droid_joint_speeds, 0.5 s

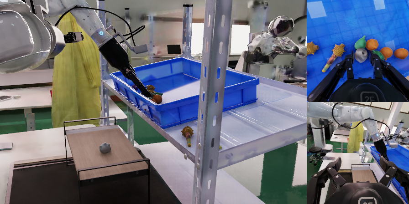R joints 65 -36 -21 76 -42 -82 9, 379 -43 543, 16 98 -12, 98 -14 16, 94. L joints -107 67 65 -41 102 61 -90, 695 152 330, 55 -30 -78, -28 -95 17, 39. Camera 349 -890 620, 32 91 -27, 94 -33 0

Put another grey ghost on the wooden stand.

[0.00, 0.00, 0.00, 0.00, 0.00, 0.00, 0.00, 0.00, -0.07, -0.07, 0.01, -0.20, 0.04, 0.08, -0.17, 1.00]
